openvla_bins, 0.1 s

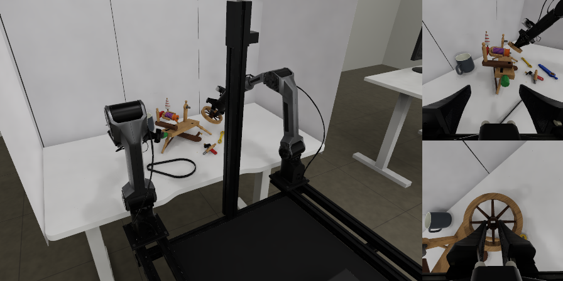R 12 -138 1456, -45 44 78, 88 38 29, 21. L -250 -33 1186, 28 -8 96, 95 17 -26, 100. Camera 705, 0 -87 -50

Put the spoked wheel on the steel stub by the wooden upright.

124 128 121 124 130 152 26 128 128 128 128 128 128 255
